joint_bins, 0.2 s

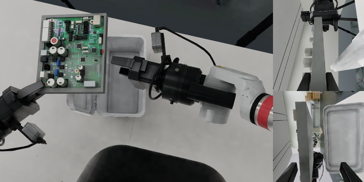R joints -86 -44 104 -84 -47 -36 23, 362 93 299, 3 98 -18, -1 -18 -98, 74. L joints 19 27 12 -102 -32 -58 116, 271 261 305, 67 -73 11, 3 -13 -99, 25. Camera 178 9 1075, 17 4 -98, 24 -97 0

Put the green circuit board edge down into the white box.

133 127 119 130 144 128 139 213 127 127 127 130 127 128 130 0
